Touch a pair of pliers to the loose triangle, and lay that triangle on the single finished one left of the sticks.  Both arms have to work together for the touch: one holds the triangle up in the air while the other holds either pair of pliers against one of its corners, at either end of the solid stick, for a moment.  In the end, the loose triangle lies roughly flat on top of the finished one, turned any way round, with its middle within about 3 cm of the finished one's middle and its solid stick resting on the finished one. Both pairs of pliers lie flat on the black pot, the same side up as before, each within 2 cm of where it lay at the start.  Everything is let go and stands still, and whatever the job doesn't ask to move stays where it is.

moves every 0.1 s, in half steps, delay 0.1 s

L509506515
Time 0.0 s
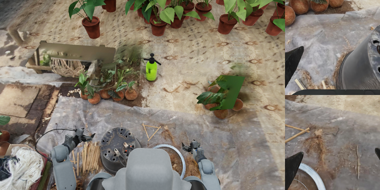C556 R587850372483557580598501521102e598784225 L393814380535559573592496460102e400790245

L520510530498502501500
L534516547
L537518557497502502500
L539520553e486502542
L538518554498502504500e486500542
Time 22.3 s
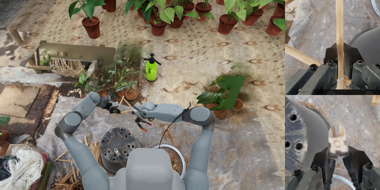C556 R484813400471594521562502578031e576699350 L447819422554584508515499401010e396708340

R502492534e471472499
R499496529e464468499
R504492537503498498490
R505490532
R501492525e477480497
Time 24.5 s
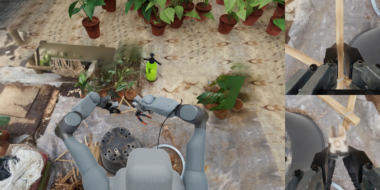C556 R484812414471594521561501579031e563692350 L447819422554584508515499401010e396708340

R504498514
R506500513
R502502508
R502504503e487494498
R501506502e487492498
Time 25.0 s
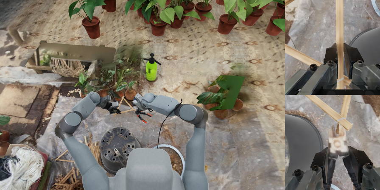C556 R484810417471593521561501579031e562692350 L447819422554584508515499401010e396708340

R503504505
R501500506
R500500504
R500500504
R501500506
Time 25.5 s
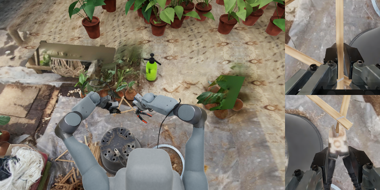C556 R485811417471594521561501579031e561692350 L446819422554584508515499401010e396708340

R500500507
R500500507
R501500506
R500502504
R500502504
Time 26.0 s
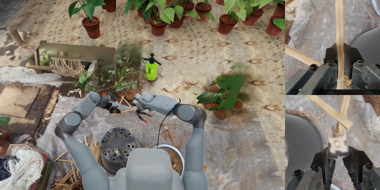C556 R485811417471594521561501579031e560692350 L446819422554584508515499401010e396708340

hold
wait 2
R503500482 L491502515500496500491
R505500462 L482502532500494500491
R504500441500502500490 L455506525501482502491
R495502435 L432506511501470502491
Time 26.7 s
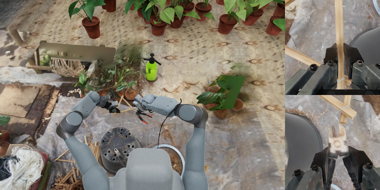C556 R486811415472593523562500578031e562691349 L444820424554584509518499402010e396709341

R493502450 L447506497498478501491
R492502456498502501490 L453508491499478503491
R491500454 L444506492499472503491e452502456
R488502453498502501490 L445508487498476501491e456508459
R482506443498504501490 L454506493500478500491
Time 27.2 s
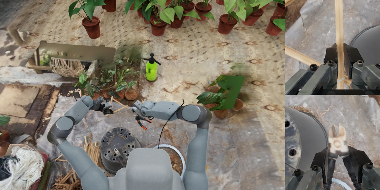C556 R484812405472593524564500577031e565688348 L431822423549585519538498408010e388709334

R478506434498508501490 L451504492498474501491
R476506430497506499490e513510502 L444504492499476503491
R476508430498504501490e516518507 L444508489499476503491
R470510424498508504490 L442508489499472503491e464512456
R475512424496506500490 L442508489499476503491e467516457
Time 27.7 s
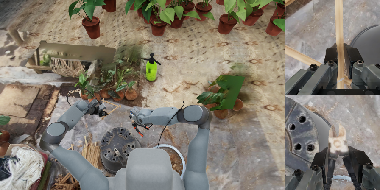C556 R479813391473593527570500571031e566689348 L417824420542586528559498419010e380709324

R473510425497504499490e506528510 L448510487498476501491
R473510425500506500490e514544515 L444512485498472501491
R472512423497506502490 L446512484498474501491
R477510432497504502490 L445516479498476501491
R480510444498504501490e508548514 L439520474498474504491
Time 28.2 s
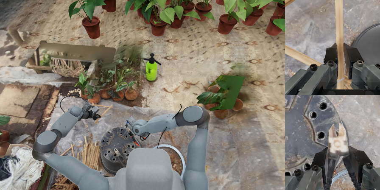C556 R473816376475592529575500566031e566695350 L403827416534587535575498434010e372712314

R483510449e517562516 L441522473498476504491
R484512454497500502490 L450522472498476501491e478522457
R486508466498502501490 L445524468497474502491e477524455
R488510470e507546507 L446526465496474500491
R487512468e511558510 L450526467498476501491
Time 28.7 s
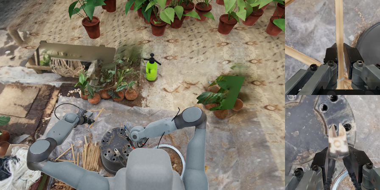C556 R470818368476592530578499563031e566703353 L389833408523589539588498453010e367716304

R488514465497500502490 L447530462498476501491
R487512468 L445534456497476502491
R491506477e505538504 L464522472497484502491
R491508477498500501490e509548504 L466522471496486500491
R492514475 L455528464497480502491
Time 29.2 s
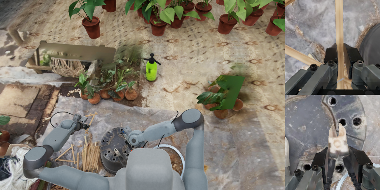C556 R468821363476592530578500562031e567713354 L379839400516590541595498469010e364719296

R490516471 L443538453497476502491
R492510479 L465528465496484500491
R495512480e503546501 L466526467497486502491
R495516480e504558500 L455530462497480502491
R490520471 L447538448497476502491
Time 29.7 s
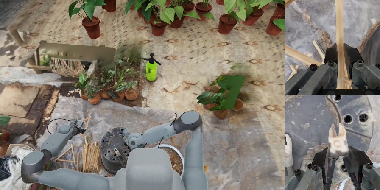C556 R466823361476592531579499562031e567720355 L371845393509591541598498482010e363720292

R491512482498500501490 L465526465498486501491
R492510484e499536498 L469526465497488499491
R494516483e501546497 L459532459497482502491
R491520477 L443542446495478503491
R494512487 L464530461497486502491
